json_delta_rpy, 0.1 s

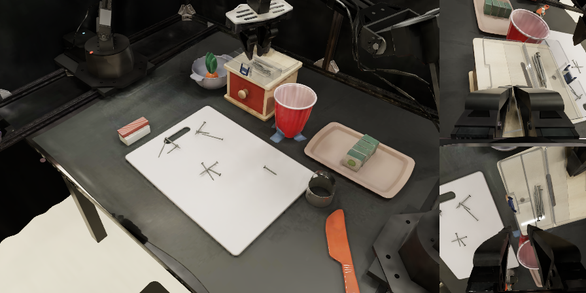R 135 53 177, 1 11 -99, 95 -31 -2, 21. L 243 97 124, -42 -70 -58, -90 25 35, 0. Camera -473 -381 619, 52 47 -71, 67 -75 0

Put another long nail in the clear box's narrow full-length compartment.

{"right": {"position": {"x": -11.2, "y": -4.3, "z": -2.6}, "rotation": {"roll": -0.4, "pitch": 0.2, "yaw": -4.2}}, "left": {"position": {"x": 0.6, "y": -0.4, "z": 0.8}}}
